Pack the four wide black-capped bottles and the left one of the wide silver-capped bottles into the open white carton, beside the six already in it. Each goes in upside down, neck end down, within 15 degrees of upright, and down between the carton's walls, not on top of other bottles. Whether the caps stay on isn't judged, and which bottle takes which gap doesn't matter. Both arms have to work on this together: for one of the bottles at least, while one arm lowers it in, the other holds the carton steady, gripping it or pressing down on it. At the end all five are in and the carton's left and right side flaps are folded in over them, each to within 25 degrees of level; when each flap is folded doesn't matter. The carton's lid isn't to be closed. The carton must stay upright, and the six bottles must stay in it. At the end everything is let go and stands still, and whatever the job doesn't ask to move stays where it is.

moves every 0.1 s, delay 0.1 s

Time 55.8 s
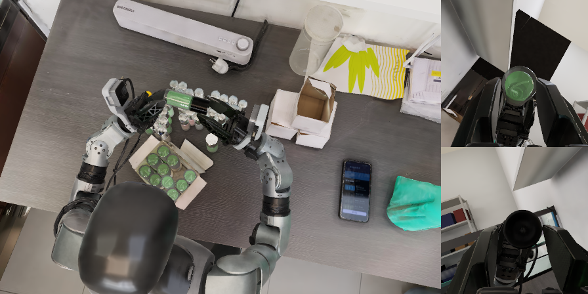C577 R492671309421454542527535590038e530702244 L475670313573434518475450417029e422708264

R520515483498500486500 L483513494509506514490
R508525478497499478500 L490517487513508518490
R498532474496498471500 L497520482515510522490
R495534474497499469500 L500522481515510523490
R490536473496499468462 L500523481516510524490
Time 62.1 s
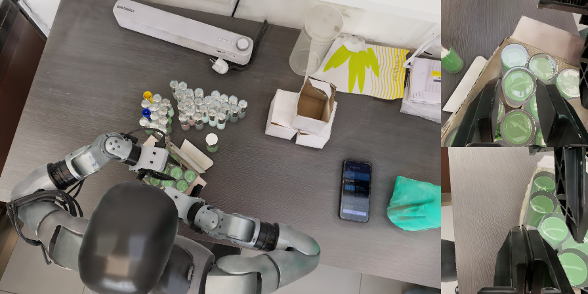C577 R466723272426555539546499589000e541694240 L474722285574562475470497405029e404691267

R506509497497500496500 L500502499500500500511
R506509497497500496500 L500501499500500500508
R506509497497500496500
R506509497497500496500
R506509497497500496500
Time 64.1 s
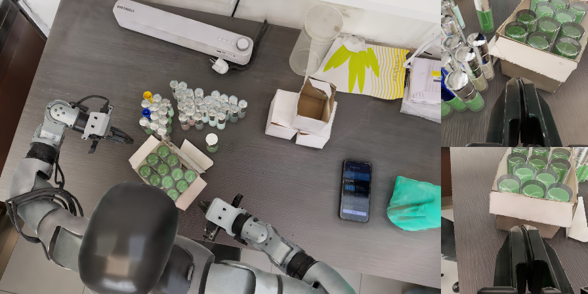C577 R488724268422546542547500588000e551675220 L446725302584546472469498405000e403689269

R488508511 L516508485
R491498507 L513493489
R493487505 L508485495
R492479504 L505481499e492483501
R490476506502500503500 L505480499e493483501
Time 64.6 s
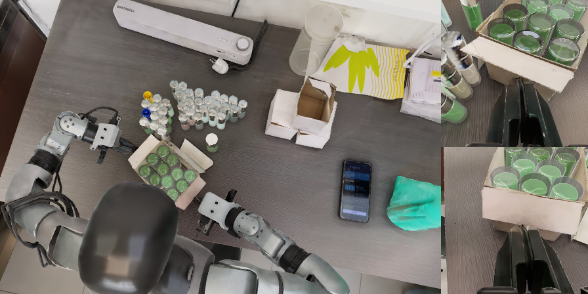C577 R485726270424551539546501589000e550681223 L450724298583548472469498405000e401688266

R489477508502500503500 L506483497
R490481508502500503500 L508484496
R492491507 L510486494
R491493508 L510489493
R490496508 L510494493
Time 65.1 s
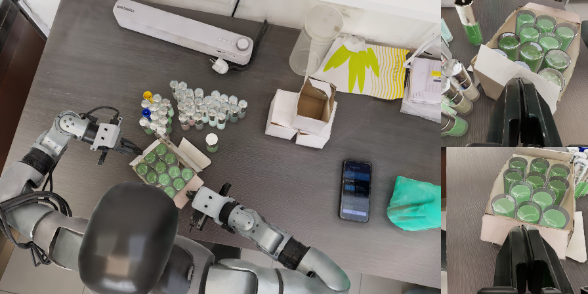C577 R481719274422548541546499589000e550681226 L453719295583548472469498405000e399683265

R490500507 L511497494
R491504506 L510502495
R494508505 L507506495
R496511504 L505510496
R497510504 L504511496
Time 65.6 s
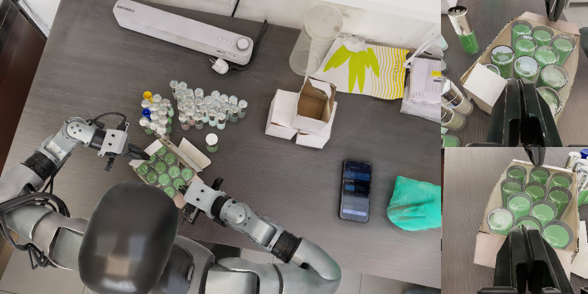C577 R477721276422547540546501589000e548686230 L457720293584546472470499405000e398683265

R499506503 L502508498
R500503502 L499506499
R505490497 L494494503
R510479493 L489482508
R519469484 L479471517
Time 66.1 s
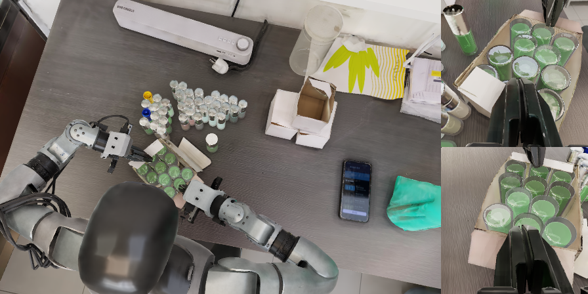C577 R479721276423549541546499589000e549682229 L456720292583548472469498405000e398682265

R523464477 L474464526
R520466478501499503540 L474469527500498498540
R512466484503498505540 L477474524500497498540
R503477494503498505528 L485484515500498499528
R498486499502499504508 L493491509500498499508
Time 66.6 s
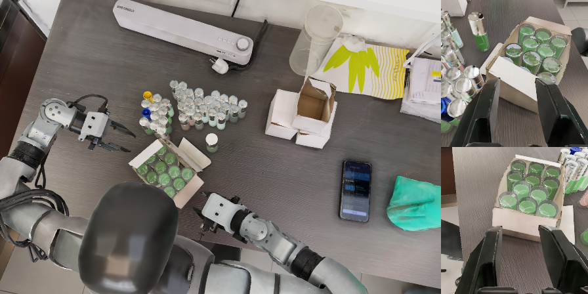C577 R489710267424550541546499589038e552663222 L447709301583547471469498405038e398678267

R497492502501500503500 L497494505
R499496501 L499495504
R500498500 L499495504
R499498500 L499495504
L499496503
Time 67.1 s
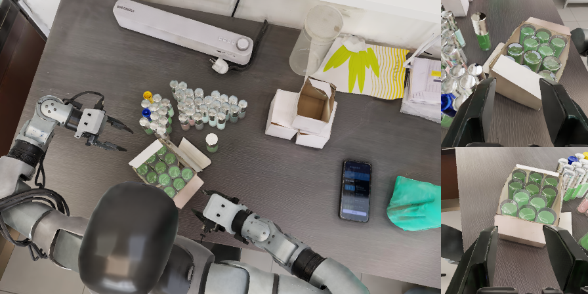C577 R488709267422548541546499589039e552660222 L447708301584547472469498405038e398678267

L500497502
L500498501
hold
hold
hold
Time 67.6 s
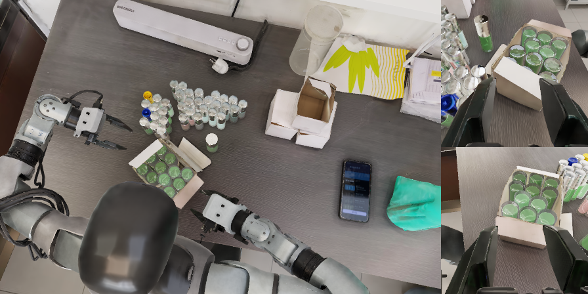C577 R488708267422548541546500589039e552662222 L447708301584546472470498405038e398678267

hold
R502513500501496502461
R504525500502491504461
R506538500503489504476
R507543499502489502500
R504542499501493500500
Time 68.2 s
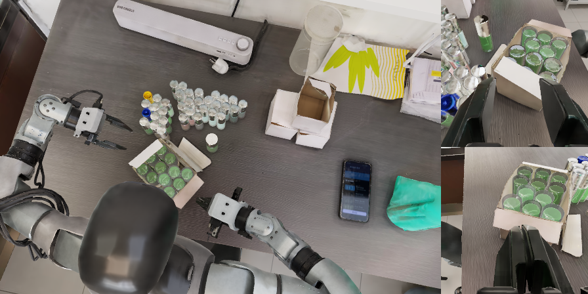C577 R488718268415540534537501593000e551673221 L447708301584547472470498405038e398678267

R503539499501496499500
R498530501
R495523504
R495513502
R498508499
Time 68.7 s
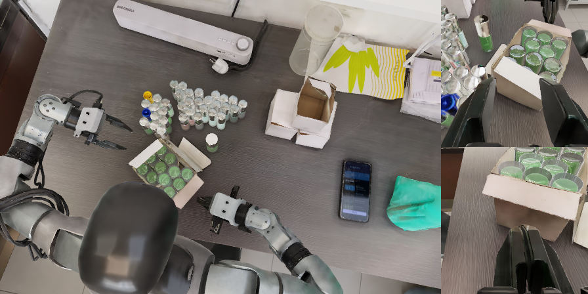C577 R487730270414540532534500594000e548685222 L447708301584547472470498405038e398678267

R500503498
R499502498
R499501499
R499501499
hold
hold
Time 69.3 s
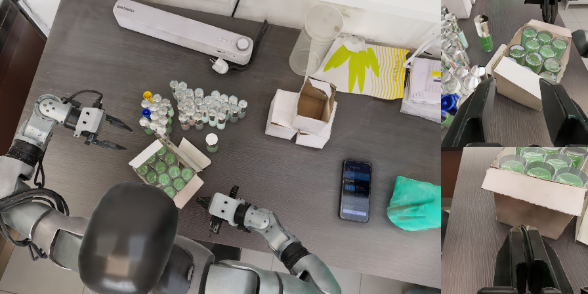C577 R487730270414541531534500594000e548686222 L447708301584547472470498405038e398678267

hold
R495500503
R490500506
R487500508
R486499508
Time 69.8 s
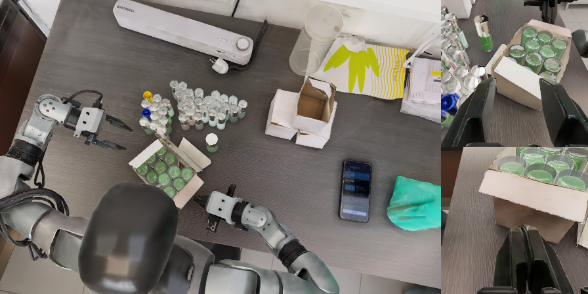C577 R484730271414541530533500594000e547687223 L447708301584547472470498405038e398678267

R491494505
R496489501
R499485500
R499482502
R499481502
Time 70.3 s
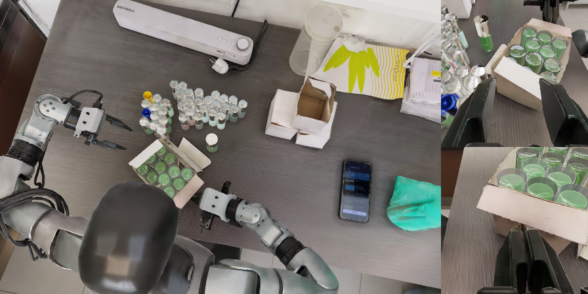C577 R482727272414542529533500595000e548687225 L447708301584547472470498405038e398678267

R498481503
R497483504
R496484505
R494486506
R493489507
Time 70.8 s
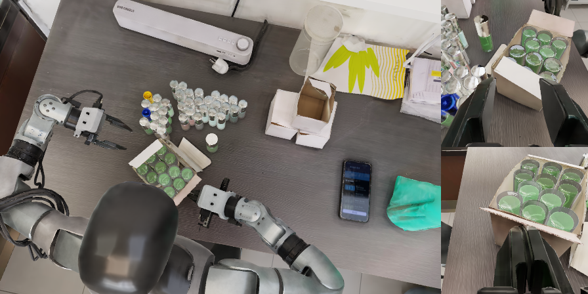C577 R481721273414542530533500595000e549684227 L447708301584547472470498405038e398678267

R492492508
R491493509
R490496509
R490500508
R492504506
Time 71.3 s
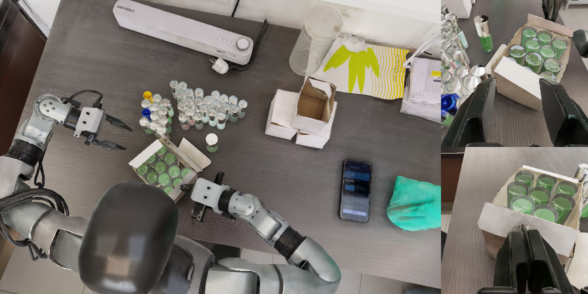C577 R477719277414541530532499595000e548686230 L447708301584546472470498405038e398678267

R495508506
R496509506
R497510506
R499506504
R501505502
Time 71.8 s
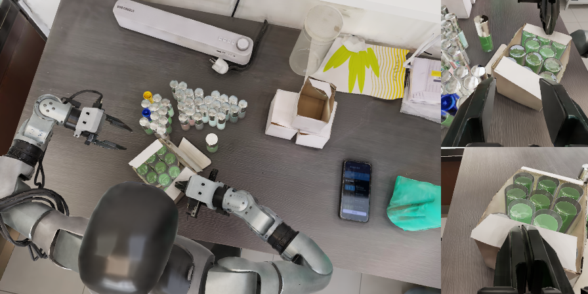C577 R474722278413539530533500595000e546689231 L447708301584546472470498405038e398678267

R507493497e504495493
R512482493
R521472484
R523464478
R520466479501500503540
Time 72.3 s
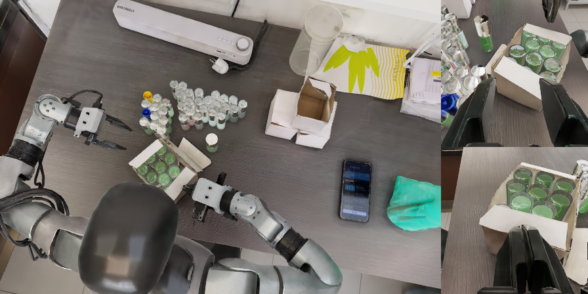C577 R483717273416545531535501594000e549682227 L447708301584546472470498405038e398678267

R514467484502499504540
R506477493503499504528
R500486499503499503508
R497493502502500502500
R499496501
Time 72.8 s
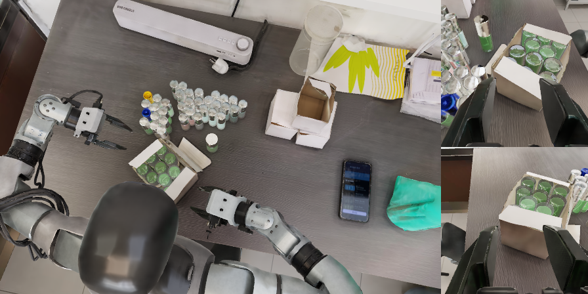C577 R486709269415542530533499594039e552670221 L447708301584546472470498405038e398678267

R499497501
R500498501
hold
hold
hold
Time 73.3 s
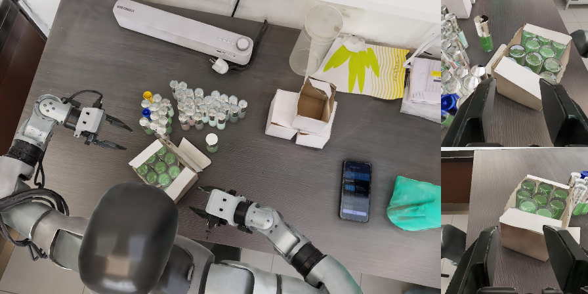C577 R486709269414541531533500594039e552670221 L447708301584546472470498405038e398678267

hold
hold
hold
hold
hold
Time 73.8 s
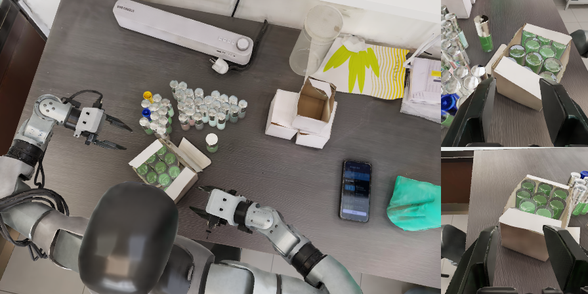C577 R486709269414541531534500594039e552670221 L447708301584546472470498405038e398678267

hold
hold
hold
hold
hold
